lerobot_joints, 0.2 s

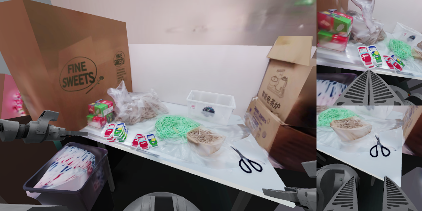R joints -147 -34 63 -150 71 -66 -2, 53 -413 97, 60 5 -80, 9 -100 0, 78. L joints 84 51 -24 -88 -28 56 -59, 312 435 136, 66 -49 -57, -37 -87 33, 0. Base. Camera -240 24 587, 90 2 -44, 2 -100 0
{"right_j1.pos": -147.5, "right_j2.pos": -33.6, "right_j3.pos": 63.3, "right_j4.pos": -149.8, "right_j5.pos": 71.1, "right_j6.pos": -66.4, "right_j7.pos": -2.4, "right_grip.pos": 65, "left_j1.pos": 83.9, "left_j2.pos": 51.1, "left_j3.pos": -24.2, "left_j4.pos": -88.3, "left_j5.pos": -28.1, "left_j6.pos": 56.1, "left_j7.pos": -59.3, "left_grip.pos": 0, "forward.pos": 0.0, "left.pos": 0.0, "turn_left.pos": 0.0}

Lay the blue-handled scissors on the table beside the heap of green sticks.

{"right_j1.pos": -147.5, "right_j2.pos": -33.6, "right_j3.pos": 63.3, "right_j4.pos": -149.8, "right_j5.pos": 71.1, "right_j6.pos": -66.4, "right_j7.pos": -2.4, "right_grip.pos": 67, "left_j1.pos": 83.9, "left_j2.pos": 51.1, "left_j3.pos": -24.2, "left_j4.pos": -88.3, "left_j5.pos": -28.1, "left_j6.pos": 56.1, "left_j7.pos": -59.3, "left_grip.pos": 0, "forward.pos": 9.9, "left.pos": -0.2, "turn_left.pos": 0.1}
